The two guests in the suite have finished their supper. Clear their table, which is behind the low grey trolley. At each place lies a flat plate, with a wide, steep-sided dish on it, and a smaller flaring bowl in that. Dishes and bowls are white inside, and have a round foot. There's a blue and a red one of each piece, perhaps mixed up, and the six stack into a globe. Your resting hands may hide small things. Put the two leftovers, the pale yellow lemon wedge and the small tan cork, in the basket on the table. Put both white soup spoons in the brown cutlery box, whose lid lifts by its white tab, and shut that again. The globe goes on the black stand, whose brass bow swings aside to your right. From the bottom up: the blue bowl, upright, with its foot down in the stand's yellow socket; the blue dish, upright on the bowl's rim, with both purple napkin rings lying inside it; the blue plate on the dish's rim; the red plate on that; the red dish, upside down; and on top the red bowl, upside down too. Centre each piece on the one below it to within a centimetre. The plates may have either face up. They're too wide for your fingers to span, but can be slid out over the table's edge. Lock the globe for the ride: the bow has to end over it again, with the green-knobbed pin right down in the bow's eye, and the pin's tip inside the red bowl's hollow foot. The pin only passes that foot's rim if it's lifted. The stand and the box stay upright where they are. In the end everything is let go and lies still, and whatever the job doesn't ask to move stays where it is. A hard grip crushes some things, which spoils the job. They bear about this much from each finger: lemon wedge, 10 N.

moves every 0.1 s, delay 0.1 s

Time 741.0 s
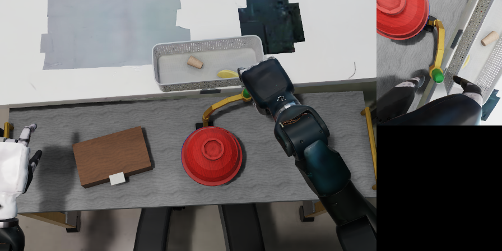C574 R530735338489597522453476585046e579719260 L426718303510582557514442581061e406728201

R499503500
R499500501500500500460
R499499501500500500460
R499499501501499500487
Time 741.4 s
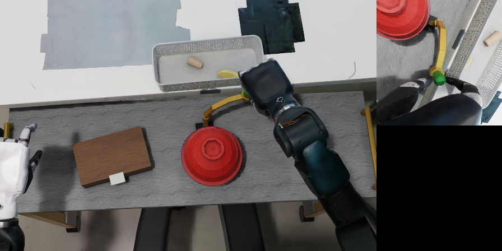C574 R530736338489597521453476585018e578720260 L426718303510582557514442581061e406728201

R499498501501499500487
R499499500500500500487
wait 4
R500499500
R500498500
R500493500
R501489500
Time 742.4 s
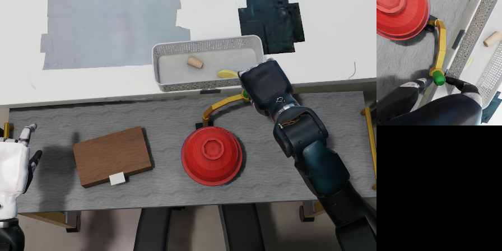C574 R530736338490597521452477585018e578719260 L426718303510582557514442581061e406728201

R500487501
R500487501
R501491501
R500494500
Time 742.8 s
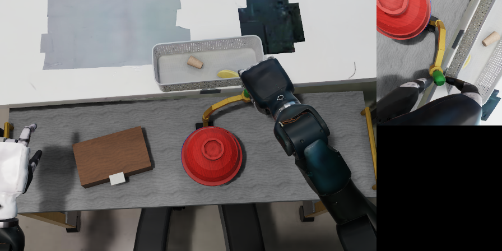C574 R530733337490597521452477585018e579718261 L426718303510582557514442581062e406728201

R501497495501498501490
R502497490500496501490
R502499481500493501490
R501500474500491500490
